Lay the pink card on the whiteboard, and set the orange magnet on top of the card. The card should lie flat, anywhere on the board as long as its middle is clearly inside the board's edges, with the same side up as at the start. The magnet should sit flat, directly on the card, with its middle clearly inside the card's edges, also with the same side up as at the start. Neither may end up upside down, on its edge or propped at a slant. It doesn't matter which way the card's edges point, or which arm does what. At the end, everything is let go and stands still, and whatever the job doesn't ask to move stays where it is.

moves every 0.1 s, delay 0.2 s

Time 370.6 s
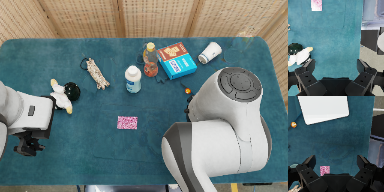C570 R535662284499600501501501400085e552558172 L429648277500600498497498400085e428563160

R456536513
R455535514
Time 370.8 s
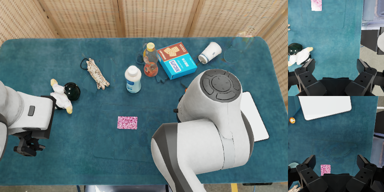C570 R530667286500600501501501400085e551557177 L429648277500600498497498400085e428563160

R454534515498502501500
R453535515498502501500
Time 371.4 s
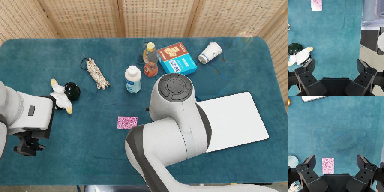C570 R514679291500600502500502400085e547555193 L429648277500600498497498400085e428563160

R457537516
R458538516
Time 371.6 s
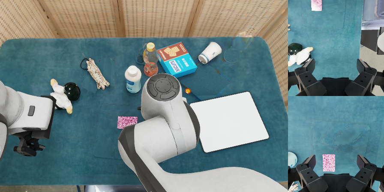C570 R507684293499600501499501400085e545556202 L429648277500600498497498400085e428563160

R458540516
R459541515
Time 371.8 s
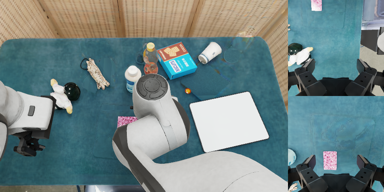C570 R501688295499600501499501400085e544557209 L429648277500600498497498400085e428563160

R463544513499501499500
R467544512
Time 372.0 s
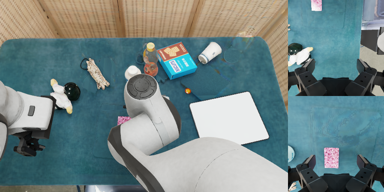C570 R497692296499600501499501400085e543558214 L429648277500600498497498400085e428563160

R472541510
R478536509
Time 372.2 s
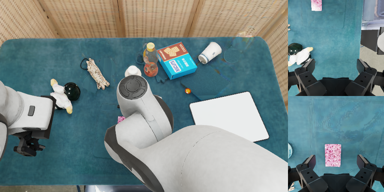C570 R491698298500600501499501400085e540561223 L429648277500600498497498400085e428563160

R485528508
R490524507
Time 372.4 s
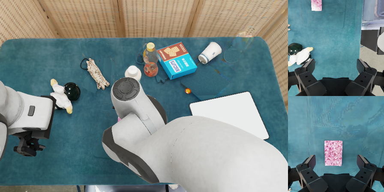C570 R487703299500600500499500400085e539563228 L429648277500600498497498400085e428563160

R494520506
R495519505
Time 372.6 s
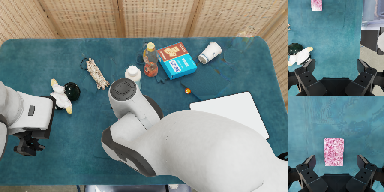C570 R486707300499600500499500400085e537565232 L429648277500600498497498400085e428563160

R496518504
R495518503
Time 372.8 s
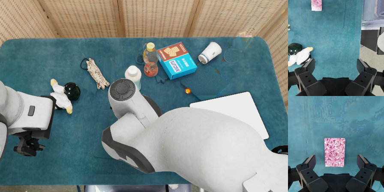C570 R485709300499600500498500400085e537566234 L429648277500600498497498400085e428563160

R495518503
R495518503
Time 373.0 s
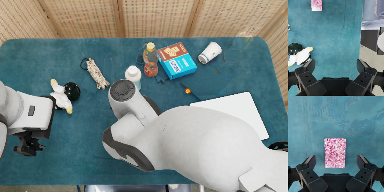C570 R485711300499600500498500400085e536567235 L429648277500600498497498400085e428563160

R495516503
R496513503
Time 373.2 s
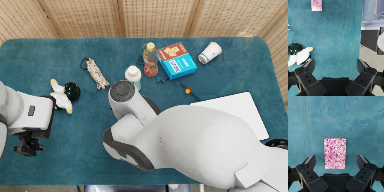C570 R485712300499600500498500400085e536568236 L429648277500600498497498400085e428563160

R496511503
R497509503
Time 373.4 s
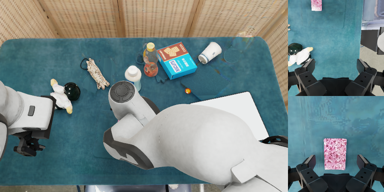C570 R485713300499600500498499400085e536569237 L429648277500600498497498400085e428563160

R497508503
R497507502
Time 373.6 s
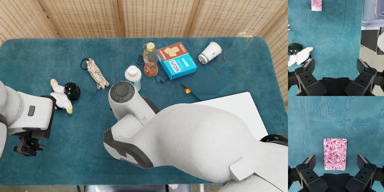C570 R484714300499600499498499400085e536569238 L429648277500600498497498400085e428563160

R497507502
R497507502
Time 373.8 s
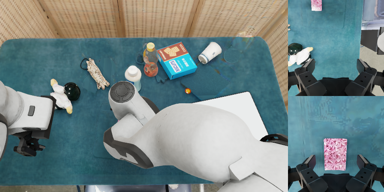C570 R484714301499600499498499400085e536569238 L429648277500600498497498400085e428563160

R498506501
R499504501
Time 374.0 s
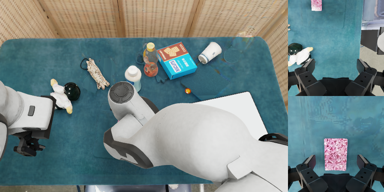C570 R484715301500600500498500400085e535569238 L429648277500600498497498400085e428563160

hold
hold
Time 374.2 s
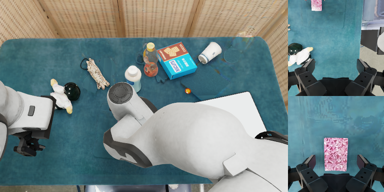C570 R484716301500600500498500400085e534570239 L429648277500600498497498400085e428563160

R500497500
R500497500
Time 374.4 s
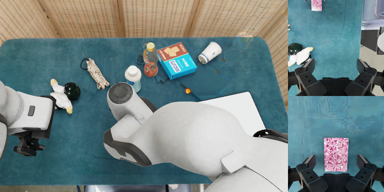C570 R484716301500600500498500400085e534570240 L429648277500600498497498400085e428563160

R501498499
R501498499
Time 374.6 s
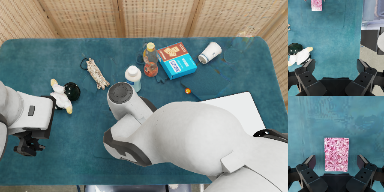C570 R484716301500600500498500400085e534571240 L429648277500600498497498400085e428563160

R501498499
R501498499
R501498499
R501498499
R501498499
R501498499
R501498499
R501498499
R501498499
R501498498
R501499498
R501499498
R501500498
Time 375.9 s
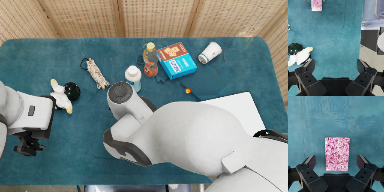C570 R483716302500600500498500400085e534570240 L429648277500600498497498400085e428563160

R501500497
R500503498
R499505499
R498507501
R497510502
R496512503499501500500
R495515504
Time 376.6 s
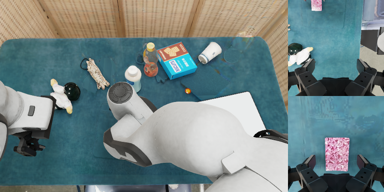C570 R484716302500600500498500400085e534570240 L429648277500600498497498400085e428563160

R495517504
R495520504
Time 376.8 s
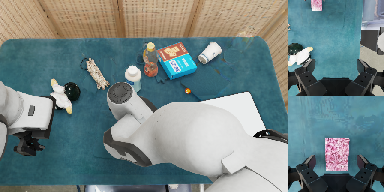C570 R484716301500600500498500400085e534570240 L429648277500600498497498400085e428563160

R494519505
R494520507
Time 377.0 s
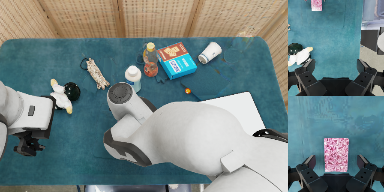C570 R484717301500600500498500400085e534571240 L429648277500600498497498400085e428563160

R493520509
R493520510
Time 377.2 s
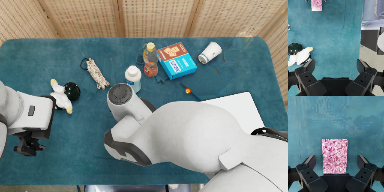C570 R484718300501600499498499400085e534571241 L429648277500600498497498400085e428563160

R493520510
R493521510
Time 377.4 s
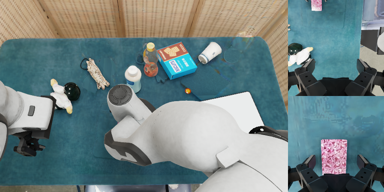C570 R484719300501600499498499400085e533572241 L429648277500600498497498400085e428563160

R493520510
R493520510
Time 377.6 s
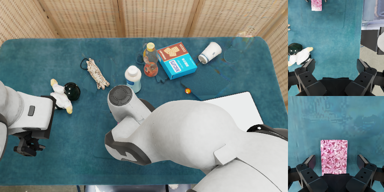C570 R484720300501600499498499400085e533572242 L429648277500600498497498400085e428563160

R493521510
R493520510
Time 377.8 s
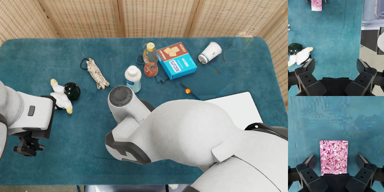C570 R484722300501600499498499400085e533573243 L429648277500600498497498400085e428563160

R493521510
R500500500500500500500
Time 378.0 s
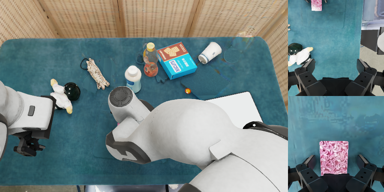C570 R484723300501600499498499400085e532574243 L429648277500600498497498400085e428563160

hold
hold
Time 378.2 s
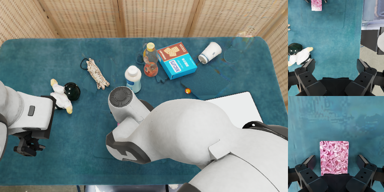C570 R484723300501600499498499400085e532574243 L429648277500600498497498400085e428563160

hold
R500500500500500500491
R500500500500500500491
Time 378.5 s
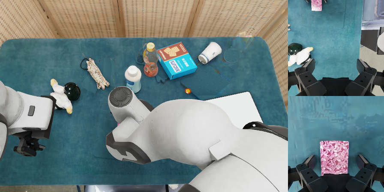C570 R484723300501600499498499400085e532574243 L429648277500600498497498400085e428563160

R500499500500500500485
R500500497499500500493
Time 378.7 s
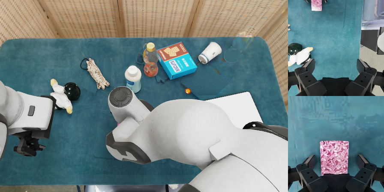C570 R484722300501600499498500400081e532573243 L429648277500600498497498400085e428563160

R500499498499500500488
R500500497499500500494
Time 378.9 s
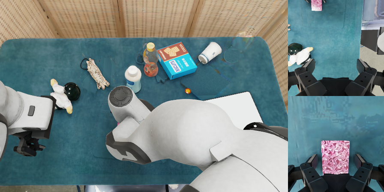C570 R484722301501600500498500400073e532573243 L429648277500600498497498400085e428563160

R500499497499500500489
R500500497499500500495
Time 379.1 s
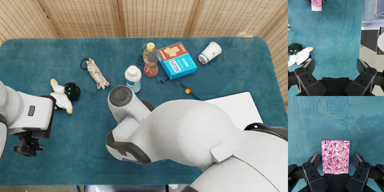C570 R484721301501600500498500400067e533573243 L429648277500600498497498400085e428563160

R500499498499500500490
R500500498499500500495
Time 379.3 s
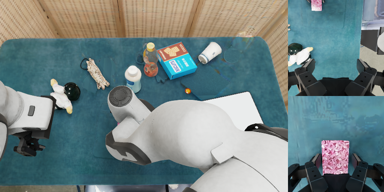C570 R484721301501600500498500400062e533573242 L429648277500600498497498400085e428563160

R500500498499500500460
R499500498499500500460
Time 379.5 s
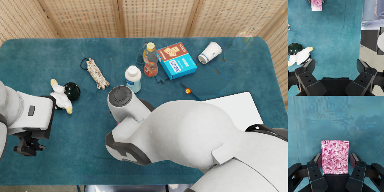C570 R484721300501600500498500400059e533573242 L429648277500600498497498400085e428563160

R499500498499500501460
R500499497499500501460
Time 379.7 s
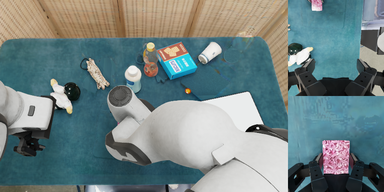C570 R484720301502600500498500400052e533572242 L429648277500600498497498400085e428563160

R499499497499500501460
R499499498499500501460
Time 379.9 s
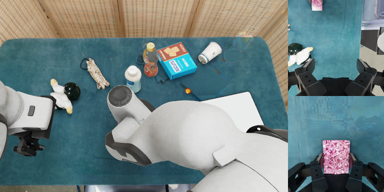C570 R484720300502600500498500400050e533572242 L429648277500600498497498400085e428563160

R499498499
R499498499
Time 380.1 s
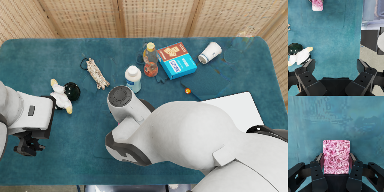C570 R484720300502600500498500400050e533572242 L429648277500600498497498400085e428563160

R499498499
R499498499
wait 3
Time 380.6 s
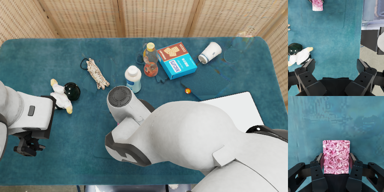C570 R484720300502600500498500400050e533572242 L429648277500600498497498400085e428563160

hold
hold
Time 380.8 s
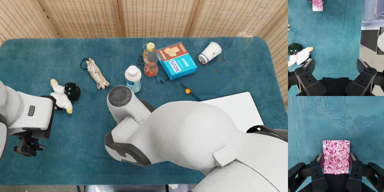C570 R484720300501600499498499400050e533572241 L429648277500600498497498400085e428563160

hold
hold
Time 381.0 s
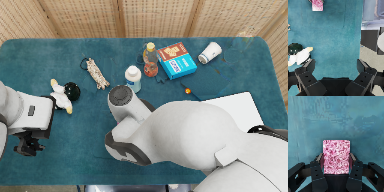C570 R484720300501600499498499400050e533572241 L429648277500600498497498400085e428563160

hold
hold
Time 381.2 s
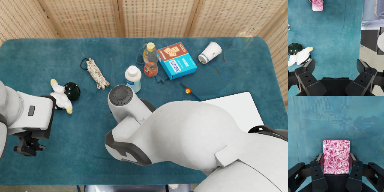C570 R484720300501600499498499400050e533572241 L429648277500600498497498400085e428563160

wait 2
R501488501
R501476501
R516460502
R531449503
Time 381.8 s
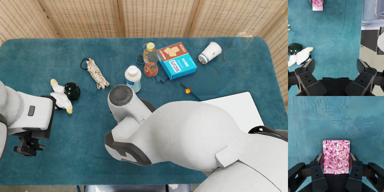C570 R484719300501600499498499400050e534571241 L429648277500600498497498400085e428563160

R545455503
R552465503
